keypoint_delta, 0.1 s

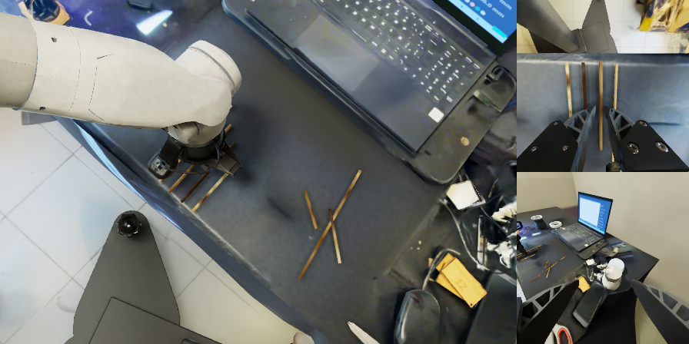R 478 612 -43, -1 60 80, 100 -3 3, 82. L -17 847 252, 0 100 0, -77 0 64, 15. Camera 862, 8 96 26, 100 -8 0

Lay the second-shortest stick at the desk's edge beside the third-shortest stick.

L508482495497500503505501499
